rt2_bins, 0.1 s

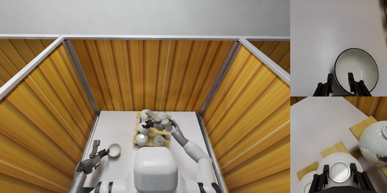R 529 57 223, 44 65 -62, 81 -59 -5, 41. L 342 377 104, 70 -21 -68, -5 -97 24, 29. Camera -94 50 1219, 69 0 -72, 1 -100 0

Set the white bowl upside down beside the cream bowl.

0 128 128 128 128 128 128 255 129 128 127 129 128 127 149
